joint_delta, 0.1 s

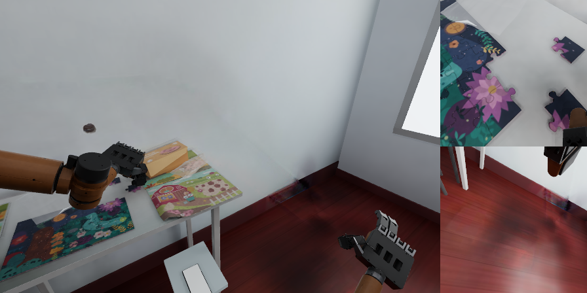R joints 114 -95 57 33 -83 -104 -29, 668 -515 -141, 69 14 -71, -17 99 3, 150, tips -94 -46 167, -184 -206 115, -160 -231 111, -37 -90 42, -19 -109 34. L joints -35 55 -141 96 -22 -71 90, 838 381 30, 12 20 -97, 82 52 22, 36, tips -96 77 146, -93 112 149, -69 130 148, -37 91 42, -18 109 35. Torso joints 292. Base. Camera 83 1 524, 91 1 -42, 1 -100 -1

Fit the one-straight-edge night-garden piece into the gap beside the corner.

Rt500500500i500500500m500500501r500500500l500500500 L498487502512511507490499t500500500i500501500m499501500r500500500l500500500 B500500500
